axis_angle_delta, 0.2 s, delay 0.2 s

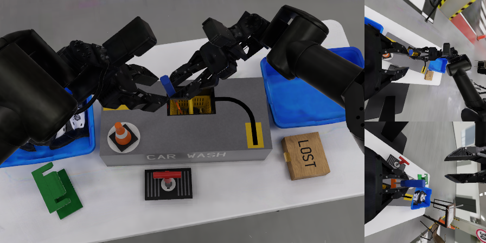R 541 26 282, -21 82 -53, 97 25 0, 24. L 482 67 418, 17 -55 -82, -96 -28 -1, 42. Camera 139 71 1118, 36 -6 -93, -16 -99 0

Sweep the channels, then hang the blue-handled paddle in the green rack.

right position: 0.1 -0.1 -0.1; rotation: -0.91 -0.41 0.07 0.3; gripper: 0.0
left position: 3.7 -0.2 -0.5; rotation: 0.20 0.91 -0.37 0.6; gripper: 4.4
